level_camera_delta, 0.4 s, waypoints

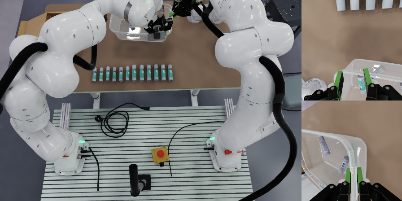R 121 909 830, -64 77 4, 77 64 -5, 15. L 51 870 678, 19 98 10, -98 20 -7, 44. Camera 1006, 0 94 34, 100 0 0

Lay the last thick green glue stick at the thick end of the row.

R500500500500500500485 L449497661497496477501
